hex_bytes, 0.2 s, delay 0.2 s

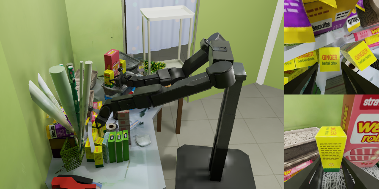R -216 1074 1762, -89 18 42, 43 0 90, 47. L -268 1159 1363, -39 92 8, 22 1 98, 56. Camera 1254, 0 56 83, 100 0 0

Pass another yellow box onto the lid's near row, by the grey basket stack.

8008008008008008009A481B7FA7EE7FA8107FA71E
